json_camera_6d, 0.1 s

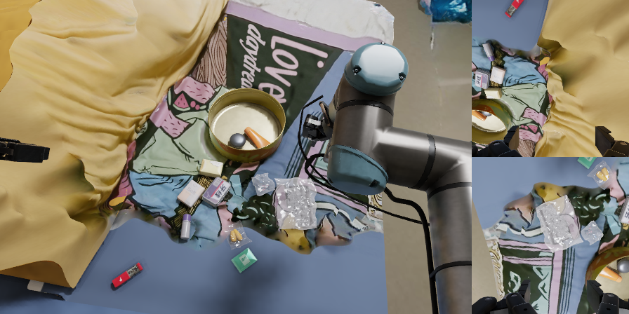R 209 -22 723, 7 30 95, -93 -32 17, 68. L -387 -14 600, 10 4 99, -98 -17 11, 88. Camera 914, 0 -50 -86
{"right": {"position": [0.209, -0.022, 0.723], "rotation": [-0.360, 0.896, -0.260, -0.930, -0.323, 0.174], "gripper": 0.068}, "left": {"position": [-0.387, -0.014, 0.600], "rotation": [-0.170, 0.985, -0.017, -0.980, -0.168, 0.106], "gripper": 0.088}}

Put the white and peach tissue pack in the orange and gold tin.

{"right": {"position": [0.255, -0.001, 0.664], "rotation": [-0.330, 0.917, -0.223, -0.941, -0.300, 0.160], "gripper": 0.069}, "left": {"position": [-0.387, -0.014, 0.600], "rotation": [-0.170, 0.985, -0.017, -0.980, -0.168, 0.106], "gripper": 0.088}}
